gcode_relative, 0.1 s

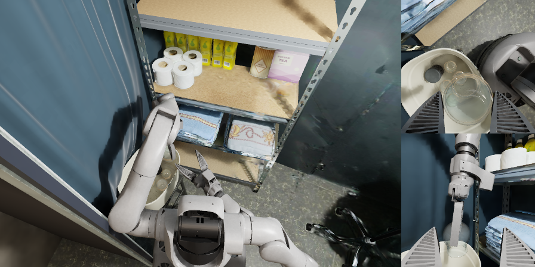R 388 92 465, 75 66 -3, 66 -75 0, 115. L 454 204 403, -16 2 -99, -74 -67 11, 95. Camera -182 -8 1538, 56 3 -83, 6 -100 1

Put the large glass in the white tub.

T1 G91 G1 X-2.8 Y-7.4 Z6.2 A0.0 B0.0 C0.0 S116.4
T2 G91 G1 X0.0 Y0.0 Z0.0 A0.0 B0.0 C0.0 S89.4
